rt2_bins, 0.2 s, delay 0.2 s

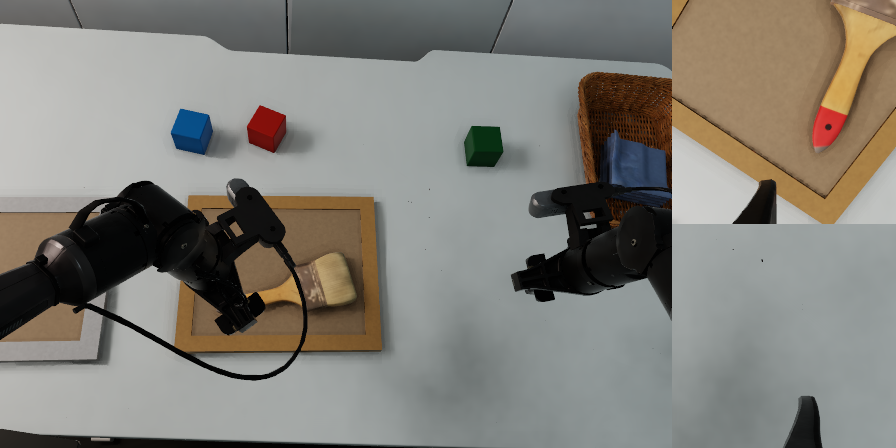R 251 -321 161, 17 3 -99, 20 -98 0, 63. L 238 98 163, 10 -13 -99, -81 -59 0, 99. Camera 3 1 852, 42 -5 -91, 0 -100 6

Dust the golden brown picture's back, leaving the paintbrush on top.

1 128 128 128 128 128 128 93 128 128 128 128 128 128 0
